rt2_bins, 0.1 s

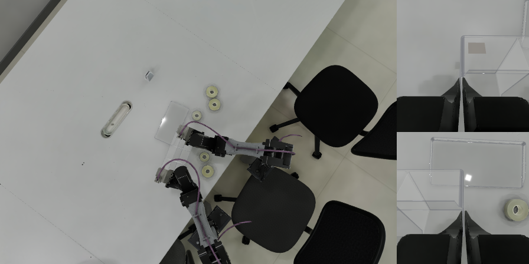R 374 -46 86, 74 22 -64, 32 -95 4, 2. L 307 149 82, 67 20 -71, 32 -94 4, 2. Camera 261 7 1466, 6 -7 -100, -76 -65 0

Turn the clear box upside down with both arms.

0 129 127 125 132 114 126 255 130 128 125 133 114 126 255
